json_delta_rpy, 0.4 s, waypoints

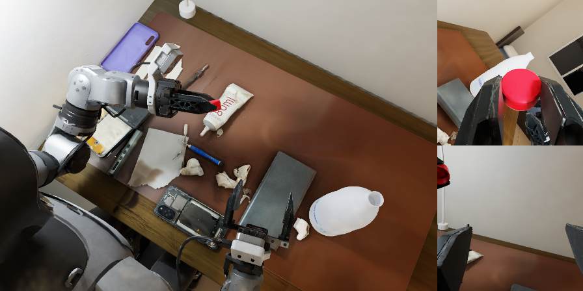R 218 -226 195, 94 22 27, 18 -97 16, 79. L 304 -83 237, 27 -96 4, -58 -13 81, 29. Camera 88 -199 755, 29 14 -95, 45 -89 1

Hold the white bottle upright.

{"right": {"position": {"x": -20.8, "y": -65.1, "z": 3.0}, "rotation": {"roll": 3.6, "pitch": 11.3, "yaw": -14.5}, "grip": 1.00}, "left": {"position": {"x": 0.1, "y": -3.2, "z": 17.2}, "rotation": {"roll": 13.5, "pitch": -11.1, "yaw": 5.0}, "grip": 0.00}}
